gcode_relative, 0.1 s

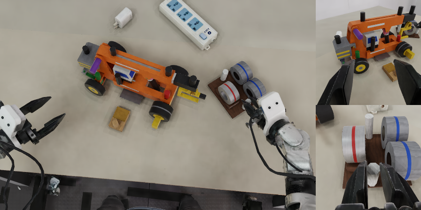R 396 -183 47, 68 55 -48, 65 -76 4, 14. L 274 254 162, 75 -62 -21, -64 -77 -1, 48. Camera 60 -6 935, 32 5 -95, 15 -99 0

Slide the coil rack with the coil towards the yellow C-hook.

T1 G91 G1 X-4.8 Y5.5 Z0.9 A0.0 B-0.2 C-3.9 S0.0
T2 G91 G1 X0.0 Y0.0 Z0.0 A0.0 B0.0 C0.0 S48.0
